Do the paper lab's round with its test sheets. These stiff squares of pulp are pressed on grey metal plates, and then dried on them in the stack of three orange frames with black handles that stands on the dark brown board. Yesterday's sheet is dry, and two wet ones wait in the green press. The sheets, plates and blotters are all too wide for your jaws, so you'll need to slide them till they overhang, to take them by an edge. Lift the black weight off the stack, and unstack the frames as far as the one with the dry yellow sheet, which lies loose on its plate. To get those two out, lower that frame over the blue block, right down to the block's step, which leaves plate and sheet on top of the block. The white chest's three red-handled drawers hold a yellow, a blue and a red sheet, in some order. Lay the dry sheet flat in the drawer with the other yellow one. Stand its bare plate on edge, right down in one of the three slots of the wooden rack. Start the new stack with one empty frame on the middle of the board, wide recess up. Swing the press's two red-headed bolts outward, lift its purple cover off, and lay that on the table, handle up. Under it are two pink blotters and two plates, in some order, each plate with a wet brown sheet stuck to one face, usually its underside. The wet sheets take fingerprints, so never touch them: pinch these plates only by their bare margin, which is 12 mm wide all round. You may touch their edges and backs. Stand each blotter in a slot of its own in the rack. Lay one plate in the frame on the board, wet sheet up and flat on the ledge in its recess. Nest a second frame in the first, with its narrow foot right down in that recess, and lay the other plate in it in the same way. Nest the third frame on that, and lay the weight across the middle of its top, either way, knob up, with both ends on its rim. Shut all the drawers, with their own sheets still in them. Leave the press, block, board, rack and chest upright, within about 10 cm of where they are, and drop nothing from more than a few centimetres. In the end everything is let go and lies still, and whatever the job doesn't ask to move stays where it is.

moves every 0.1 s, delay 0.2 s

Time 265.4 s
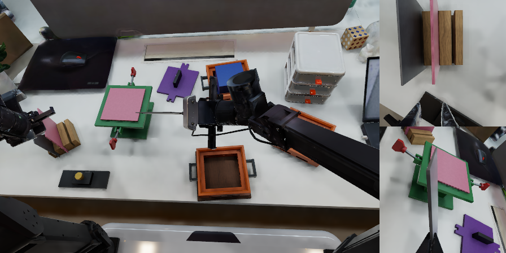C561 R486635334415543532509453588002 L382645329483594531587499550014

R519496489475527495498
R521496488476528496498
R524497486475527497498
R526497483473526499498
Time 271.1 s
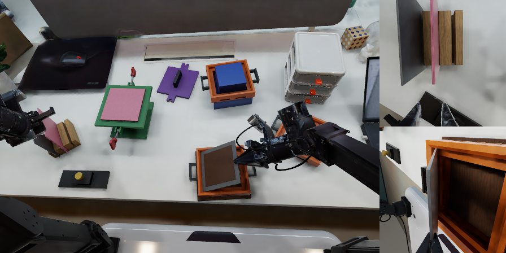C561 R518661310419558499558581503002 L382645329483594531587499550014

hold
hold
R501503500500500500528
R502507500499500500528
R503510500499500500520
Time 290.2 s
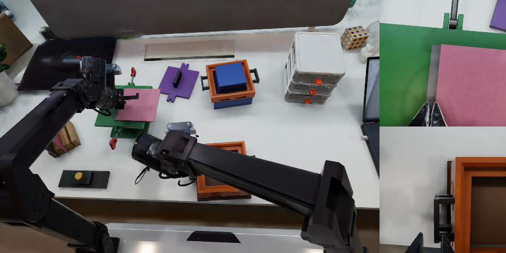C561 R486659309500594534600499504017 L431659363500586551600500500000

L497469491
L490475477
L484485464
L484493463
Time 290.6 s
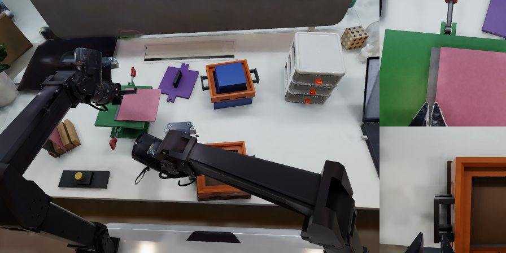C561 R486659309500594534600499504017 L431650361500586552600500500000

L488495470
L493497481
L495498487
L498500493
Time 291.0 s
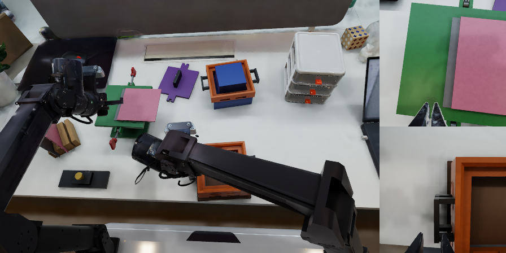C561 R486659309500594534600499504017 L425646349500586552600500501000

L500501496
hold
hold
hold
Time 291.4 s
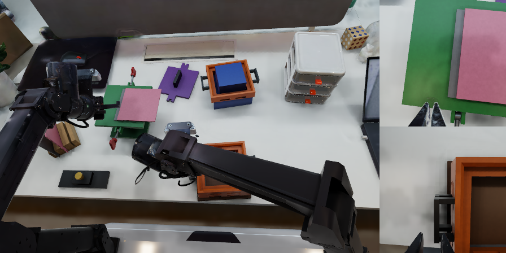C561 R486659309500594534600499504017 L424646347500586551600500501000

hold
R506498502502500500500 L501499500499501499516
R512496503503500500500 L500500500499500499516
R523491507506499501500 L504500499503496500512
R531488512508499501500 L509502499506492501500
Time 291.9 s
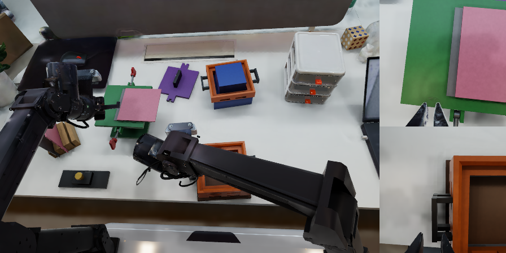C561 R487659309500594534600499504017 L424646347501586551600499500008

R543483516512499501500 L518503497514483499500
R552480518514498500500 L524503497520475497500
R559477520515498500500 L526501498525472492500
R561476521516498501500 L525500500528471488500
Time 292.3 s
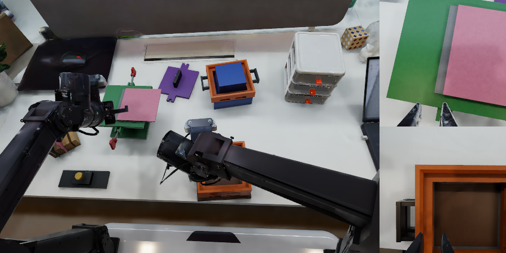C561 R501655311498591542600500504017 L430648344495581558599498511015

R563476520516497501500 L523499499530472483500
R562476520516497500500 L523498499530474481500
R561475520516497499500 L522497499530476477500
R562476520516497499500 L521497499529478475500
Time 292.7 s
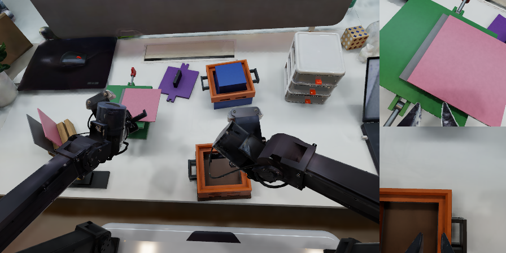C561 R525645316495582558600502506017 L441651341485562577590476536015

R559477519515496499500 L520497498528480473500
R554478517514495500500 L520498498528482472500
R545481515512495500500 L520499497527484470500
R538483513510495499500 L520498496526485468500
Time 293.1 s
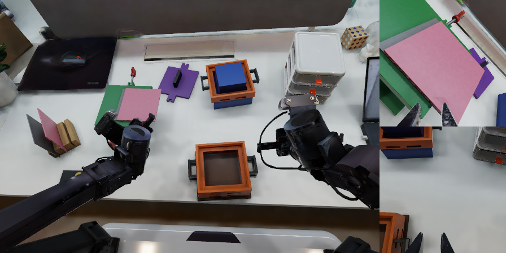C561 R551636321495569572600501507017 L450653340482541590567439542015

R527487511508495499500 L519497496525486467500
R520489509507495499500 L518498496523487467500
R513492507505496500500 L515498496520490470500
R510493506504497500500 L512498496516492474500
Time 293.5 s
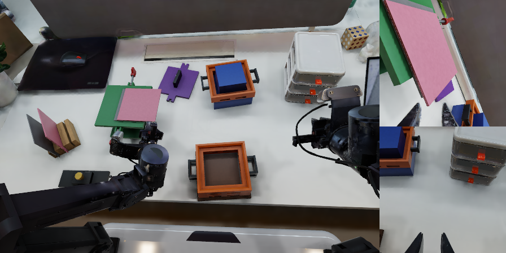C561 R566631324493560579600500509017 L459654338479522595533410528015

R504496505503497500500 L508498497512493480500
R500498504 L506499498509495485500
R498499504 L502498499506496491500
R498498503 L500498500503498496500
